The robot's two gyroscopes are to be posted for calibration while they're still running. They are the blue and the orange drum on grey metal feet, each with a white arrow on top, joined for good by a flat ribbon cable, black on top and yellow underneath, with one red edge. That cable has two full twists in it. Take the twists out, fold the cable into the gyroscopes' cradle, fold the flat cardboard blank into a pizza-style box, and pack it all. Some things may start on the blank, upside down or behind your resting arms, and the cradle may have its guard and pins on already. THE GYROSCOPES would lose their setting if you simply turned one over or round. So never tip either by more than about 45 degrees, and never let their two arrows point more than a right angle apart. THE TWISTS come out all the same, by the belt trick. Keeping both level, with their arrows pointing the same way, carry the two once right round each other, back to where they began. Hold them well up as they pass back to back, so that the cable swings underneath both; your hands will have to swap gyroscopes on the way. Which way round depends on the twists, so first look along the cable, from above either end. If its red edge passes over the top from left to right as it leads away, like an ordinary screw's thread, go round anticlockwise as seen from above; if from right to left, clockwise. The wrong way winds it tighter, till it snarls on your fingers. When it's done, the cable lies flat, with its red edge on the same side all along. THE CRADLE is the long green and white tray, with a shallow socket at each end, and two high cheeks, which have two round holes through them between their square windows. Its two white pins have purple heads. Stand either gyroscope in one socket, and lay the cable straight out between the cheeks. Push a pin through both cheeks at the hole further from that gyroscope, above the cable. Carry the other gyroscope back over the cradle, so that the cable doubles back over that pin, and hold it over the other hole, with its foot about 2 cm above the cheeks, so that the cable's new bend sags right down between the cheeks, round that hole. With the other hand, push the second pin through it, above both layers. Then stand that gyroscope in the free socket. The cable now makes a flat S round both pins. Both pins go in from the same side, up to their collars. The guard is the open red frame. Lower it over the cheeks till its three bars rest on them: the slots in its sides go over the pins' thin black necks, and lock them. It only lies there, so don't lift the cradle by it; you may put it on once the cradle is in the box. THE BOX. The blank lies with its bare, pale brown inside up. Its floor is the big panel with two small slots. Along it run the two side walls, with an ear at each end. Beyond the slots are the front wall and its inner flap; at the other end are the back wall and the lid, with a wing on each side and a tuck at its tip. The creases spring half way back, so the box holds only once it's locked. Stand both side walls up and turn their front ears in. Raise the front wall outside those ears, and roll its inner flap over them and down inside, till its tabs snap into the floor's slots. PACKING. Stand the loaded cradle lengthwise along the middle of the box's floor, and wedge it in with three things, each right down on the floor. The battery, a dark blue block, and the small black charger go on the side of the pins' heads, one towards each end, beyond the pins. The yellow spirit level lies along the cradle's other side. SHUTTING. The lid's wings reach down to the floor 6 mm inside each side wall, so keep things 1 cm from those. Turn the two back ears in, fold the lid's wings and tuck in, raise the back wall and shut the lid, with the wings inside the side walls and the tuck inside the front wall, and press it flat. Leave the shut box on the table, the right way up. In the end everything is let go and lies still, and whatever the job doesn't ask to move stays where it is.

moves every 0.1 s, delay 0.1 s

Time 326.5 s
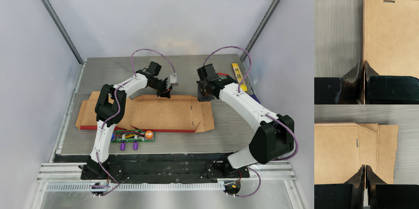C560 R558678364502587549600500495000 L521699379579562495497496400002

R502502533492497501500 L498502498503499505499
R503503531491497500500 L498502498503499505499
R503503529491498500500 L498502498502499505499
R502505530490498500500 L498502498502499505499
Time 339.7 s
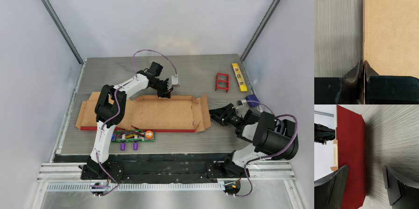C560 R571701349441532574545589497059 L521699378576565498498500400002

R472489513503507498500
R474483514504508498500
R475478513503507497500
R476476512502506496500
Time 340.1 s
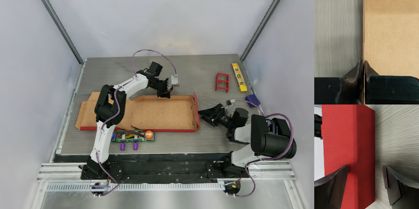C560 R559699350440532574547588500059 L521699378576565498498499400002

R477480511499505494500
R478487511496503492500
R485496513493502487493
R493503512491501483493
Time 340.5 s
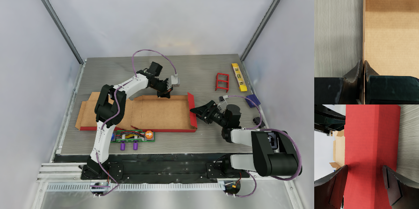C560 R550694351441536572553585501058 L521699379576565498499499400002

R498505509491498479488
R499505506492495477492 L504500499
R501506504492494474488 L504500498
R502506502493494473492 L504500498
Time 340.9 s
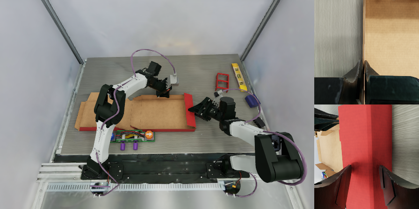C560 R549696353447554565568573495045 L520699379576565498499498400002

R504507501493494472491 L504501497
R504508501493495471495 L504501497
R505509501494496470495 L504501497
R506510501494498470500 L504501497
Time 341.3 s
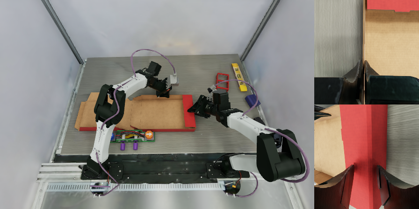C560 R549697353458570558585553497037 L520699379576565498499498400002

R507510500495499469500 L504501497
R508510500495500469500 L504501497
R509510499495501469500 L504501499501501500524
R510510499495502470500 L504501501501501500524
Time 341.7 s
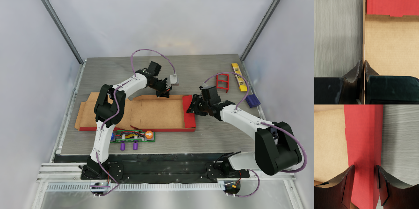C560 R548698353476581553596529499035 L520699379576565498500498400005

R511510499496502472500 L504501503501501500540
R515509498496503473500 L503497512504501499526
R517508498497503478500 L501476515507501498519
R518506499498504482500 L500456516509501496505
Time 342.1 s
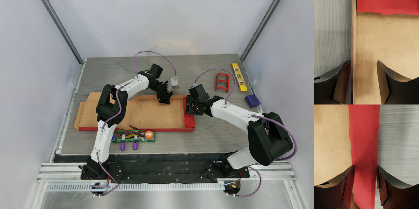C560 R546701353491586550600510500035 L520704375573567493500489401049

R518504499499504486500 L499443515510501496500
R517502500500504488500 L499448515511501495500
R517501500500503491494 L498445514512501495500
R517502500500503492494 L497444514512501495500
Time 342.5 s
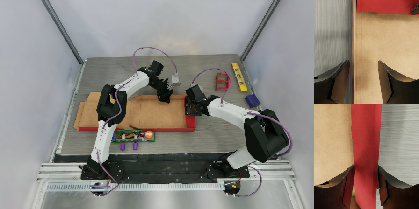C560 R547702353495587549600506500033 L519698375573568491500487401050

R517502500500503493495 L497440515513501494500
R515503500500503494500 L498438517514501493500
R515503500500503494500 L498442516514501493500
R515503500500503495500 L498447515514502494500
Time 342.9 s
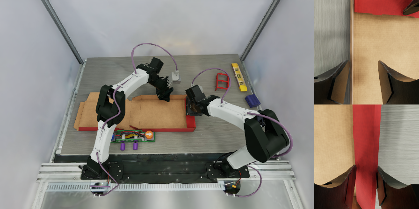C560 R547702353496587549600505500030 L519692374572568491500486401050

R515504500500503495500 L499451515514502494500
R515504500500503495500 L499452515514502494500
R515504500500503495500 L499455515514502494500
R516503500500503495490 L499458516514502493500
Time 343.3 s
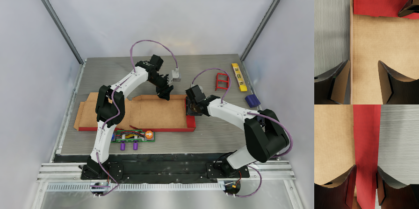C560 R547703353495587549600505500029 L519688374572569490500485401050

R517503500500503495490 L499461516515502493500
R517503500500503495484 L499463517515502493500
R515502500500502495489 L500462517515502493500
R515501500500502495482 L500462517515502493500
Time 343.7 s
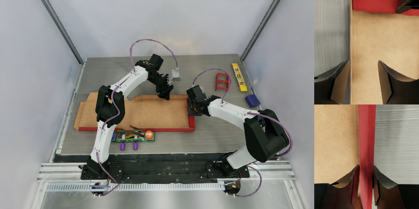C560 R549703353496587548600504500014 L519688374572569490500485401050

R514500500501502496487 L501462517515502493500
R514500500501503496490 L501462517515502493500
R513500500501503496490 L501462517515502493500
R513500500501503496490 L501462518516502493500
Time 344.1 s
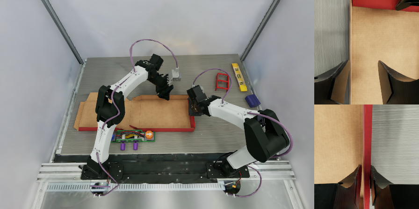C560 R550703353497587548600504500011 L518688373572569489500484401050

R513500500500503496490 L501462518516502493500
R513500500500503496490 L501462518516502493500
R513500500501503496490 L500462519516502493500
R513500500501503496490 L500462519516501493500
R513500500501503496490 L500462519516501493500
R513500500500503496490 L501462518516502493500
R513500500500503496490 L500462519516502493500
R513500500500503496490 L500462519516502493500
R513500500500503496490 L500462519516501493500
R512500500501503496490 L501462518516502493500
R512500499500502496491 L501462518516502493500
R511500499500502496491 L500462519516502493500
R510500499500502496491 L500462519516501493500
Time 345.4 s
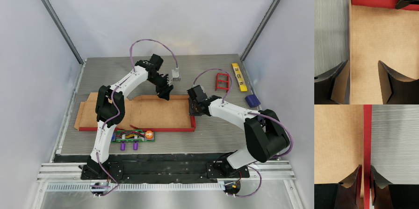C560 R550703353497587548600504500011 L518688373572569489500484401050

R510500499500502496491 L500462519516501493500
R510500499500502497491 L501462518516502493500
R510500499500502497491 L500462519516502493500
R510500499500502497491 L500462519516502493500
R509500499500502497491 L500462519516501493500
R509500499500502497491 L501462518516502493500
R508500499500502497491 L501462518516502493500
R508500499500502497491 L500462519516502493500
R508500499500502497491 L500462519516501493500
R508500499500502497491 L500462519516501493500
R507500499500502497491 L501462519516502493500
R507500499500502497491 L500462519516502493500
R507500499500502497491 L500462519516502493500
R506498499500502497491 L500462519516502493500
R504495500500502497491 L501462518516502493500
R502493500500502497491 L486463520516502496505
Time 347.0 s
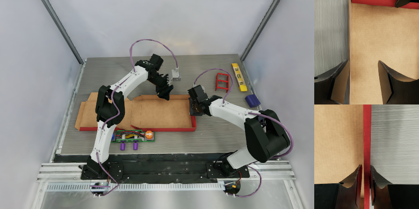C560 R551703353498587548600503499010 L518688373572569489500484401050

R500491500500502497492 L471464523516502500505
R498490501501502498493 L462465524516502502500
R497490506501501499493 L453465528517502504506
R496490511501501500493 L449469527517502507505
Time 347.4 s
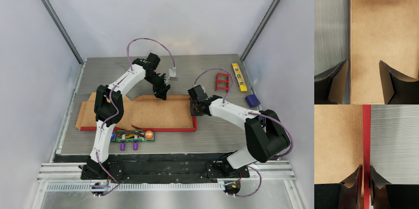C560 R552703352500588547600501498008 L511687375569571489501483401056

R496490514 L452471524517503508500
R495492517 L450474522516504509505
R495493521 L448477522516504510505
R494494521503501501493 L450479522515504510500
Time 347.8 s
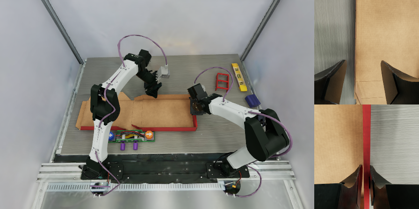C560 R553703354501589546600500498008 L498685377563577489502485401063

R493493522503501501493 L447481522515504511506
R493493522503500502493 L446483522514504512506
R493492522503500502493 L448486521513505512500
R493493519503500502493 L446489521513505513505
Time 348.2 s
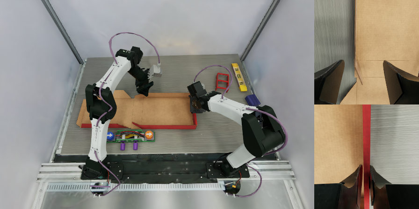C560 R553703357502589546600499498008 L484683381555583493503489401069

R491493515503500502493 L444494521511505513505
R491493513503500503493 L448498519510505513500
R491494512503500503493 L446500520509505513500
R491495512503500503493 L445502520509505513500
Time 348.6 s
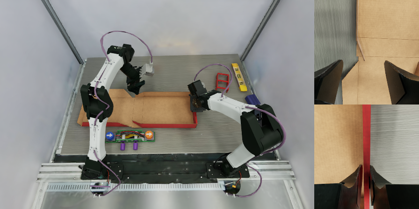C560 R553703358502589546600498498008 L473683382548587493503491401073

R491496512503500503493 L454500519509505511500
R491497512503500503493 L451502519509505510500
R491499512503500503493 L449503520509506510500
R491498512503500503493 L459501518509506508500
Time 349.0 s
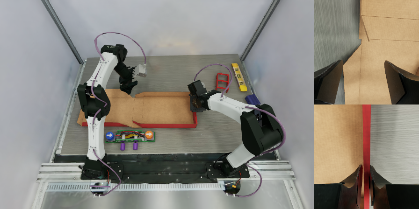C560 R553703358502589546600498498008 L461685384542591493504491400073

R491498512503500503493 L455503519509505509500
R491497511503500503493 L452504519509506510500
R491497511503500503493 L460502517508506509500
R491497511503500503493 L458504517508506509500
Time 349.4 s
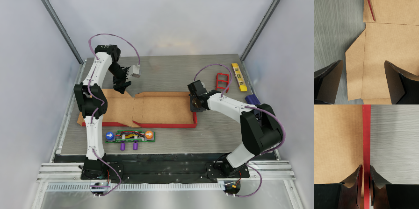C560 R553703358502589546600498498008 L452688386537593494504492400073

R491497511503500503493 L458504517507505509500
R491497511503500503493 L459501517508505508500
R491497510503500502493 L466499516508505507500
R492497508502500502493 L469498515508505507500
